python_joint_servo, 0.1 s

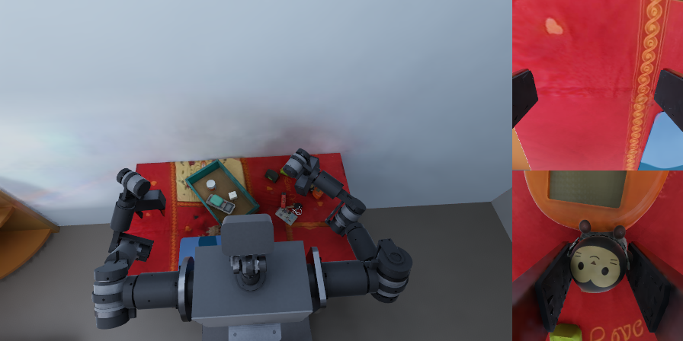R joints 158 -94 29 55 42 -108 -11, 483 -284 44, 6 -23 -97, -84 51 -17, 36. L joints -120 -77 111 -114 -32 136 -38, 372 416 91, -2 0 -100, 3 -100 0, 86. Camera -168 -16 1268, 53 -2 -85, -6 -100 -2
right.servo_j([2.756, -1.637, 0.511, 0.952, 0.734, -1.879, -0.198])
right.gripper.move(0.036)
left.servo_j([-2.098, -1.350, 1.937, -1.985, -0.558, 2.373, -0.670])
left.gripper.move(0.086)

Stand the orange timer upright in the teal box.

right.servo_j([2.801, -1.637, 0.589, 1.090, 0.758, -1.946, -0.131])
right.gripper.move(0.000)
